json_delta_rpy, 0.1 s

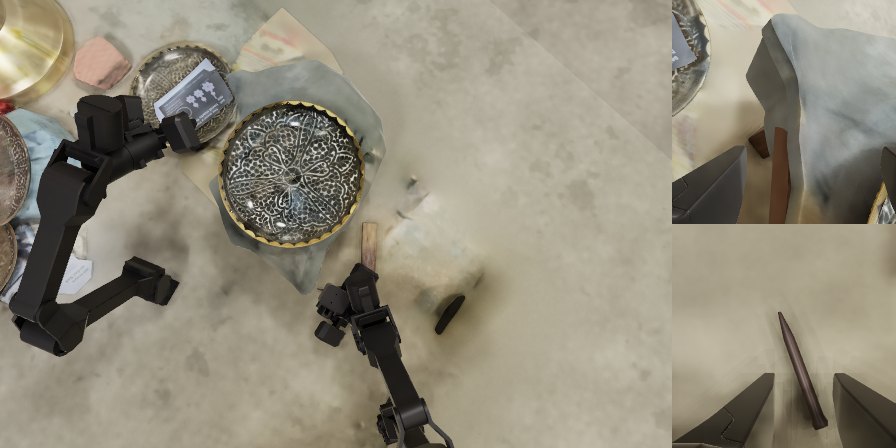R 176 -62 26, 13 57 -81, 99 -7 11, 22. L 299 316 332, 77 -7 -63, 36 -78 52, 52. Camera 113 -98 1113, 19 10 -98, 46 -89 0

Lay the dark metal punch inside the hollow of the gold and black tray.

{"right": {"position": {"x": 0.4, "y": 1.7, "z": -1.3}, "grip": 0.27}, "left": {"grip": 0.62}}
